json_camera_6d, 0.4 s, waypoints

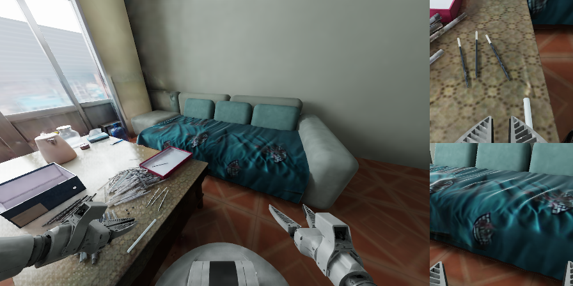R 283 254 482, 0 -13 99, 100 -1 0, 119. L -337 326 506, 29 33 90, 91 20 -37, 16. Base. Camera 593, -1 -87 -49
{"right": {"position": [0.283, 0.254, 0.482], "rotation": [-0.007, -0.992, -0.127, 1.000, -0.006, -0.003], "gripper": 0.119}, "left": {"position": [-0.337, 0.326, 0.506], "rotation": [0.306, -0.921, 0.242, 0.906, 0.204, -0.370], "gripper": 0.016}, "base": [0.000, 0.000, 0.000]}

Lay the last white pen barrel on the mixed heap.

{"right": {"position": [0.283, 0.254, 0.482], "rotation": [-0.006, -0.992, -0.126, 1.000, -0.006, -0.003], "gripper": 0.119}, "left": {"position": [-0.308, 0.361, 0.490], "rotation": [0.304, -0.921, 0.243, 0.906, 0.201, -0.372], "gripper": 0.016}, "base": [0.000, 0.000, 0.000]}
